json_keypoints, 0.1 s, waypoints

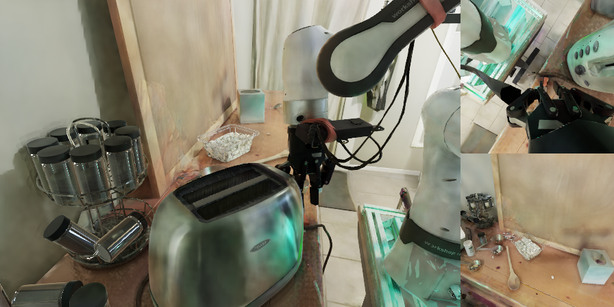R 256 5 57, -14 22 -97, 81 58 2, 32. Camera 262 518 405, 28 -86 -43, -95 -31 -2
{"arm": {"points": [272.7, -20.8, 172.8, 234.9, -9.8, 56.5, 277.2, 20.7, 57.3]}}

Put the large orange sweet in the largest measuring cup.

{"arm": {"points": [272.0, -20.0, 159.7, 234.2, -9.2, 43.4, 276.7, 21.2, 44.1]}}
